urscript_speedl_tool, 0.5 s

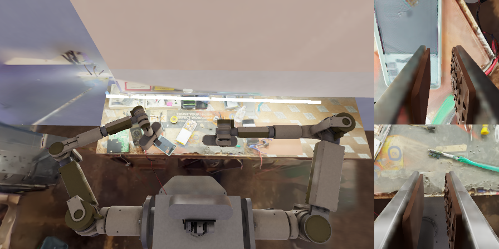R 137 1087 341, 2 94 34, 100 0 -6, 14. L -204 1230 362, 0 100 0, -59 0 -81, 13. Camera 1314, -1 93 36, 100 1 0

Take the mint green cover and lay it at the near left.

speedl(in_tool([0.000, 0.000, 0.000, 0.00, 0.00, 0.00]), a=5) # right
rq_move(214) # right
speedl(in_tool([0.001, -0.001, -0.043, 0.00, 0.00, 0.00]), a=5) # left
rq_move(217) # left
